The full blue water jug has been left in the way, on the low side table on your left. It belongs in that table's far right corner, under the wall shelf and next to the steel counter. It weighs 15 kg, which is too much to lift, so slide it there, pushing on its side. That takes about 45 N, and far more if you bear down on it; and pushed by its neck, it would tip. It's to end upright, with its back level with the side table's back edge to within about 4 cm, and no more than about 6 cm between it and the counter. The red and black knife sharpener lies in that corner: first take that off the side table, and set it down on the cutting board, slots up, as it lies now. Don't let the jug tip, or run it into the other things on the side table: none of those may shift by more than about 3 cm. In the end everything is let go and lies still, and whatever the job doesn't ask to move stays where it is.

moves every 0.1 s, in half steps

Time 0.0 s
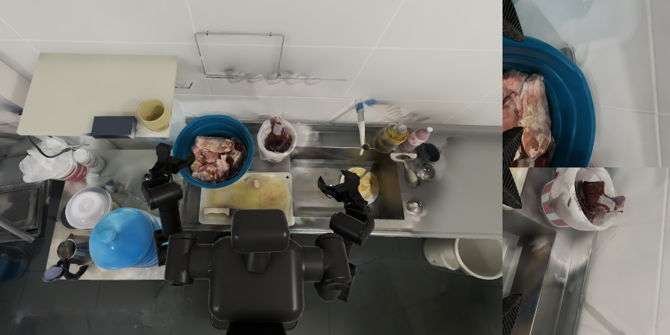C573 R585786336478558578596499528095e575777218 L421789367522559578596500473095e423780248

L472510498498490498500
L443520497498480498500
L425528495497474495500
L454518496497484497500
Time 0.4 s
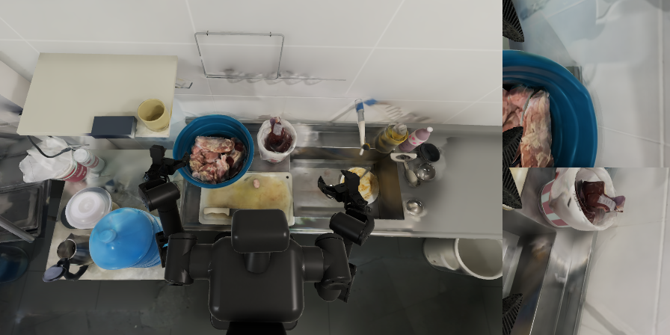C573 R585786336478558578596499528095e575777218 L411793366514560579599498484095e425781248

L452516495498482498500
L440520494498478498500
L428528490497474495500
L456514494499484496500
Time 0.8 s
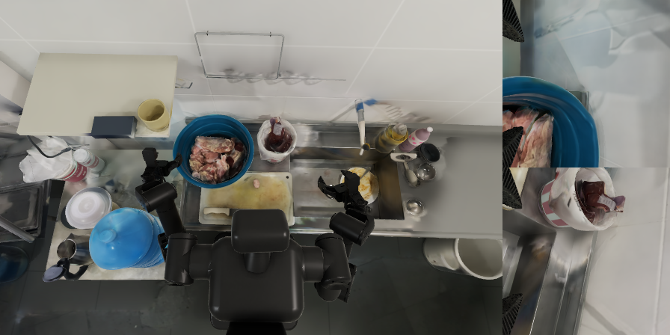C573 R585786336478558578596499528095e575777218 L400797365504561579600496498095e428781248

L458516495499484496500
L443524491497476497500e505500503
L435528487497474495500e505500505
L438532484495474495495
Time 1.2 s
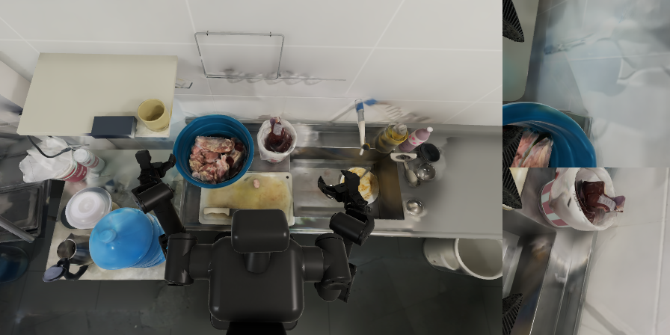C573 R585786336478558578596499528095e575777218 L389801363493563578599494514095e430782249

L436538483495472495495
L448534486495476495495
L453540483493474494500
L455548482494472492500
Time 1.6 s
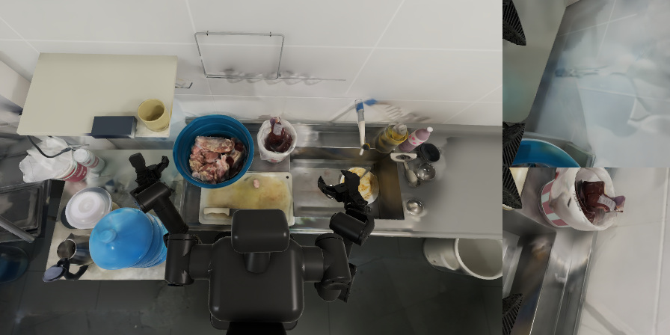C573 R585786336478558578596499528095e575777218 L378809359481567572594492533089e434782253

L469544485494476492500
L471548481491476494500e513500515
L472554479490474491500e514498520
L476550478490478491500
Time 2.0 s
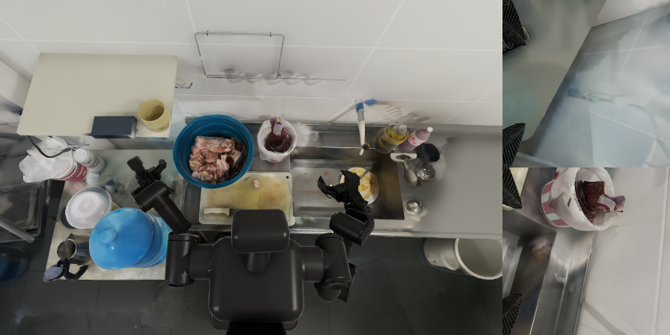C573 R585786336478558578596499528095e575777218 L371820355472572563587491549089e438782257

L482550480489478493500
L481558475485474493500
L490548479490480491500
L491544477490478491500
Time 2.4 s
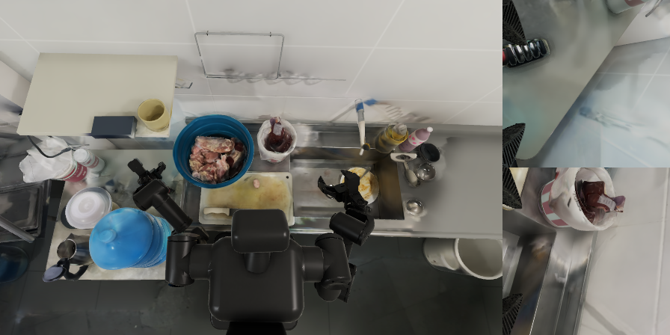C573 R585786336478558578596499528095e575777218 L368829350466578552577492563089e440781260

L486552470483474492500
L491540477487482493500
L497530485490484491500
L497532479488482491500
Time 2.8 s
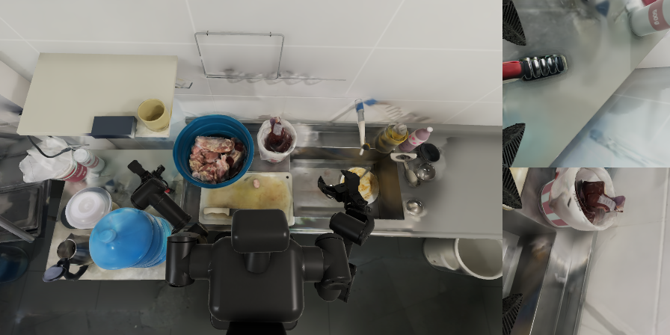C573 R585786336478558578596499528095e575777218 L366837345463584538567496574089e439780264

L498530481490482491500
L498520489493488494500
L500516490491490494500
L500514490491490494500
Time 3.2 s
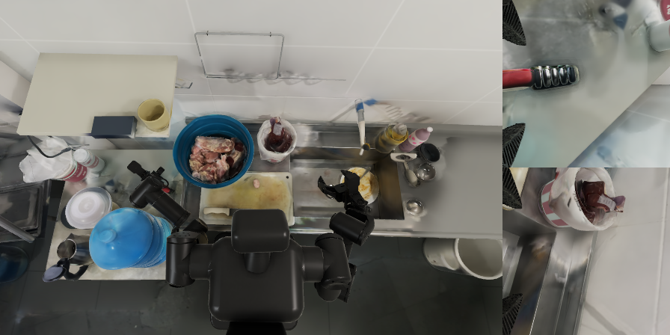C573 R585786336478558578596499528095e575777218 L365841342463588529560499580089e439779268

L501512494493490494500
L501512494493490494500
L501512494493490494500
L503510497495494495500
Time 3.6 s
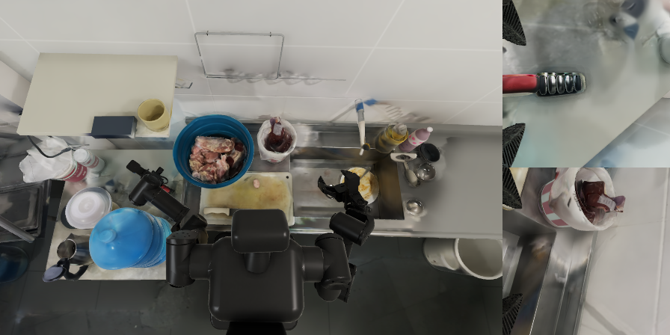C573 R585786336478558578596499528095e575777218 L365844340464591522554501584089e438777273

L505510495489488487500e481480537
L502508492480480481500e473462566
L500500502489486487500
L503496513499496494500
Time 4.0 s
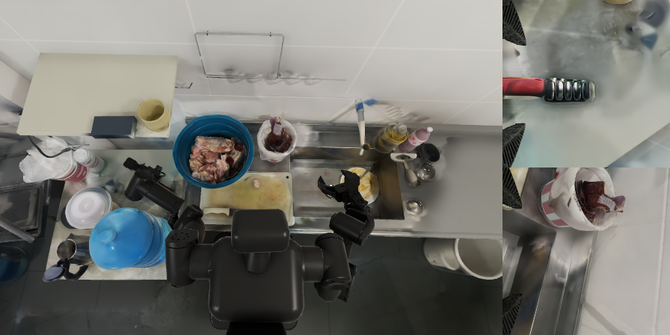C573 R585786336478558578596499528095e575777218 L365845339470595510547505588089e435773280

L503502503
hold
hold
hold
L490528506504500501493
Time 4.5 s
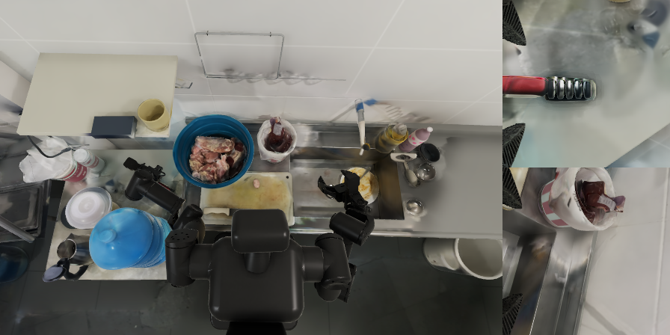C573 R585786336478558578596499528095e575777218 L365846339471595511547504588089e434773280

L481554512505502503493
L485554505503504503495
L486556507504504501495
L478562514506504501500
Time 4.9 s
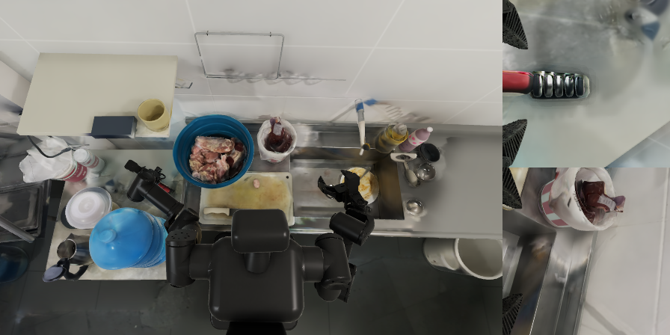C573 R585786336478558578596499528095e575777218 L361856342469594516548501588082e430774277

L484554507e462500477
L487548503e464496486
L484546500500502502500
L491544504
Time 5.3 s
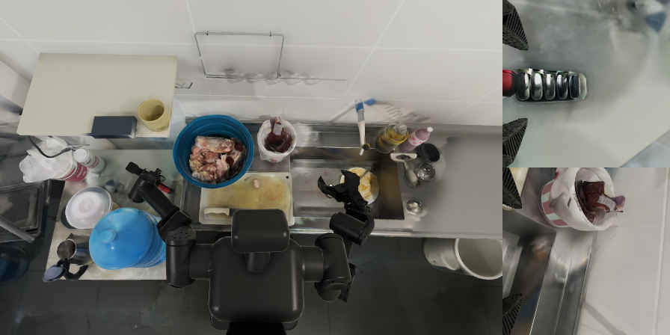C573 R585786336478558578596499528095e575777218 L358866343469594517548500587081e423772275

L495528503
L495520505
L494518509
L496518507
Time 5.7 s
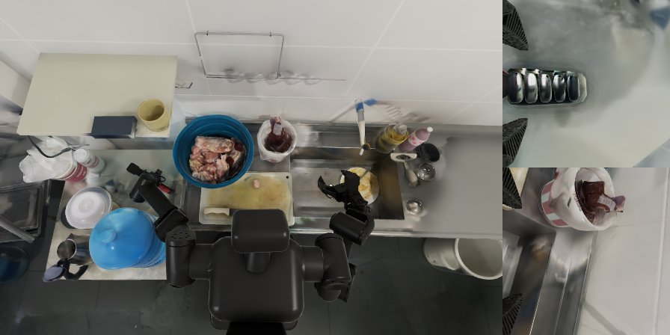C573 R585786336478558578596499528095e575777218 L356871344469594517549500587081e420770276

L499512506
L497510505
L495512505
L495512505
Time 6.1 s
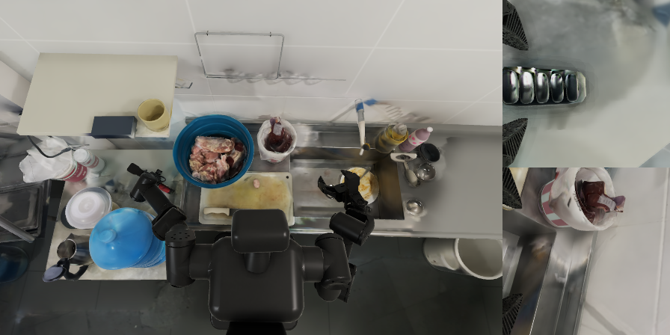C573 R585786336478558578596499528095e575777218 L355873345469594517549500587081e418769278

L497512505
L499506504
hold
hold
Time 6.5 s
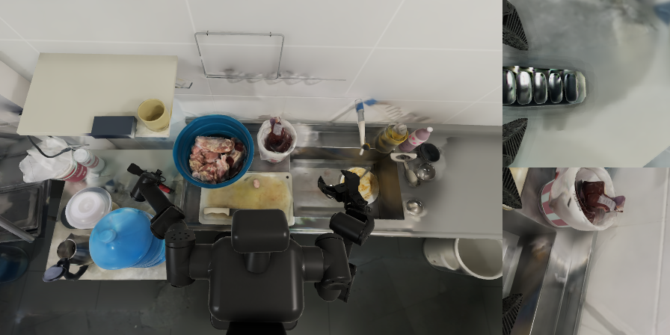C573 R585786336478558578596499528095e575777218 L355874345469594517549500587081e417768279

L499500504500502502460
L500500502500502502460
L502500502500500500460e494500492
L500500502500500500460e494500492
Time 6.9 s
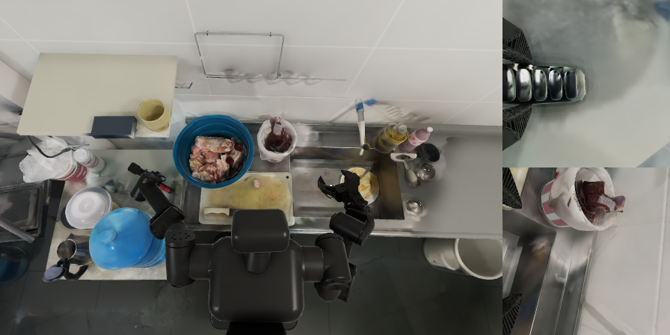C573 R585786336478558578596499528095e575777218 L356874346469594518549500587048e416767279

L495502495500502502460
L500500498500500500460
L502500498500498498460
hold
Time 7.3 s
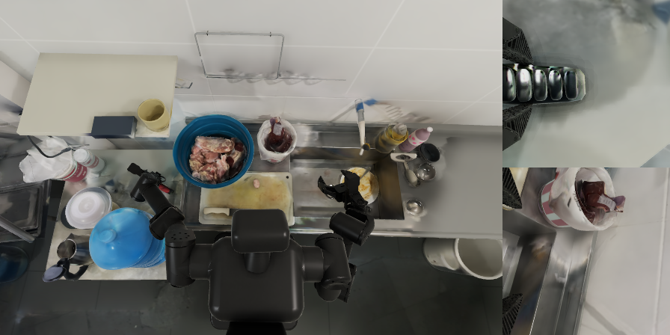C573 R585786336478558578596499528095e575777218 L355874345469593517549500587048e416768278

hold
hold
hold
L500476500
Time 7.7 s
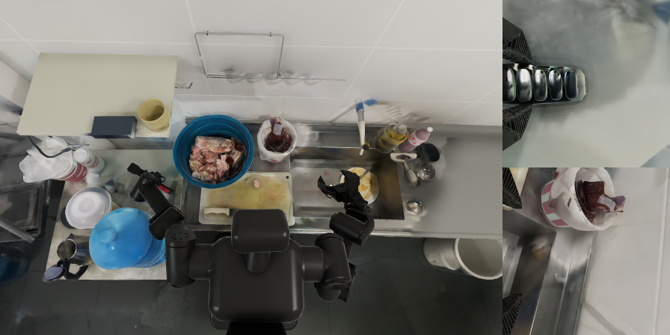C573 R585786336478558578596499528095e575777218 L355874345469594517549500587048e417768277

L502452500500502502490
L505418507505508503490
L513398507507514504490
L515390507508520508490
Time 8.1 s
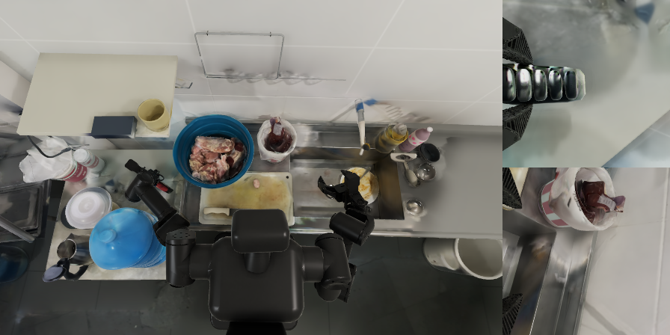C573 R585786336478558578596499528095e575777218 L359858346470593521556499583048e421773272

L523390509510522509490
L531392509510524509490
L535392508512526511490
L519434504508516508490e495510468
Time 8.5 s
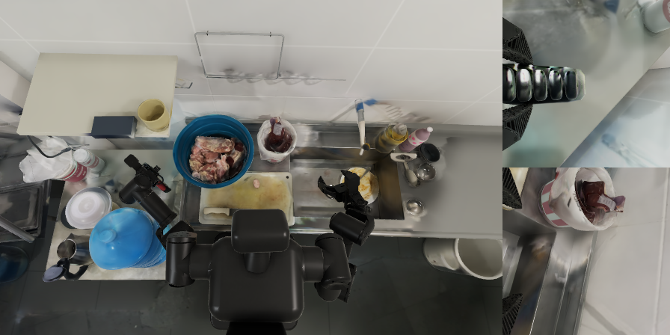C573 R585786336478558578596499528095e575777218 L365837348470589533569497572048e425777265

L506478501503504503490e490504481
L495502495
hold
L497498503
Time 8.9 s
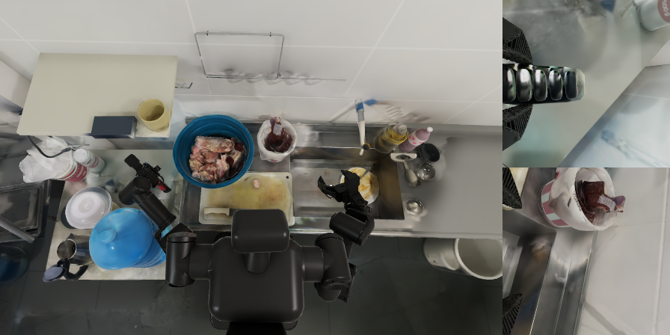C573 R585786336478558578596499528095e575777218 L366837347469589533570497572048e424777263

L497498503
hold
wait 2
L522458501505512503490
L546416498513524507490
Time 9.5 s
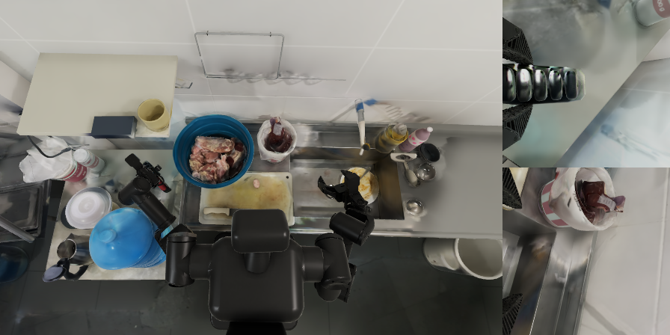C573 R585786336478558578596499528095e575777218 L369831348471588538574496567048e423777261

L557398494514530509490
L553408481510528510490
L562418479508530510490
L574424480508532508490e458488439
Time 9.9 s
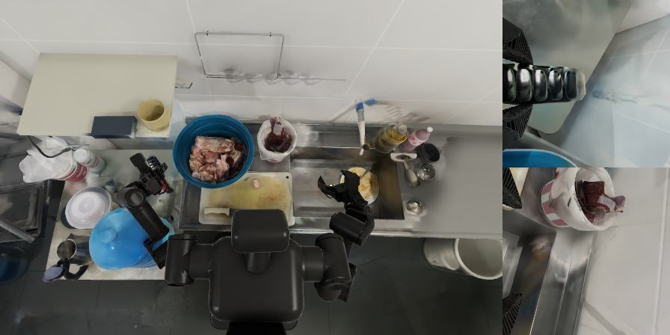C573 R585786336478558578596499528095e575777218 L383811347477582552587493549048e417777250

L582434482506530508490e466488451
L586442483505528507490
L583458486503526503490
L572470490503520503490e465482465
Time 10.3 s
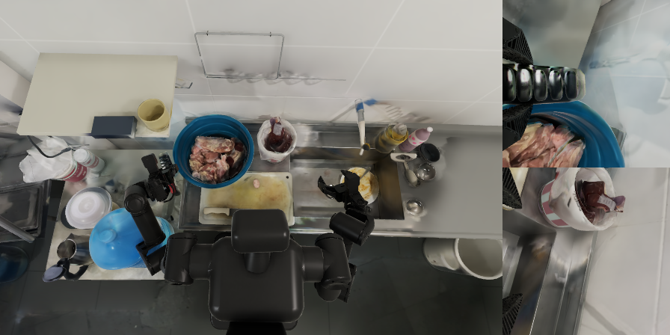C573 R585786336478558578596499528095e575777218 L400800345485579559594494532048e412775244

L566476490503518503490e457476462
L545488490500514502490
L545492490500512500490
L558488491502512500490
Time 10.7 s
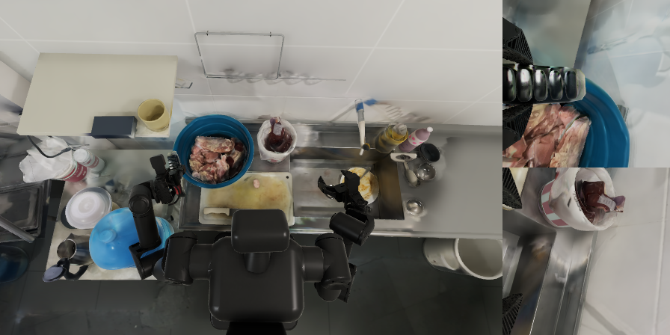C573 R585786336478558578596499528095e575777218 L411797343490578561597494523048e406772239

L574486490502516498490e462474477
L551492493500510498490e450464476
L544498487498512502490
L562498488498514498490
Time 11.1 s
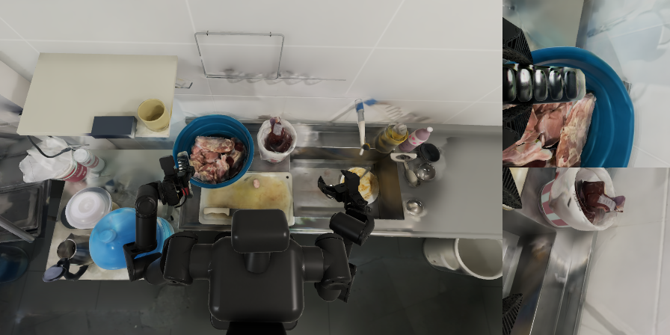C573 R585786336478558578596499528095e575777218 L423795342497578562599492514048e400768236

L576492491501514496490e482484498
L550494495502508498490e476480497
L548500488500510500490
L562502488498512498490
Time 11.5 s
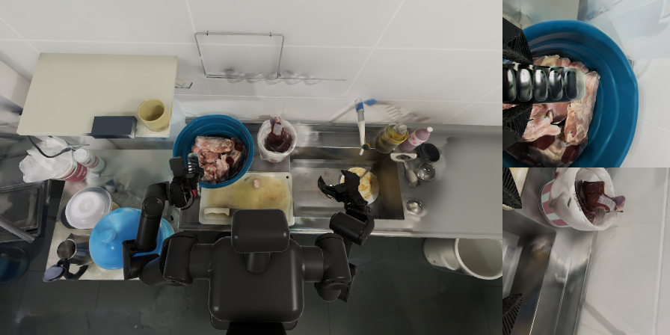C573 R585786336478558578596499528095e575777218 L434794340503578562599490507048e398766236

L576498489499514494490
L551496493501510496490e490492506
L549498493501508496490e488490506
L560502489501510496490
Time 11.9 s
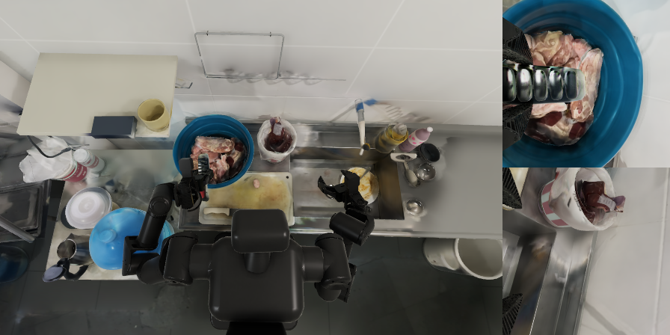C573 R585786336478558578596499528095e575777218 L446794339510578562599487500048e397766238

L577504485499514494490
L551498491499508496490e496498516
L549498493499508496490e494496517
L560502489498510498490
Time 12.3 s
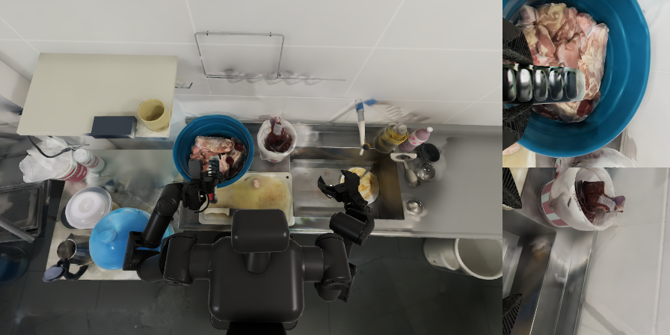C573 R585786336478558578596499528095e575777218 L457795336517578560598483494048e398766241

L577504487499512496490
L553500492501508496490
L551502491499508496490e501500515
L560506489499510496490e501500521
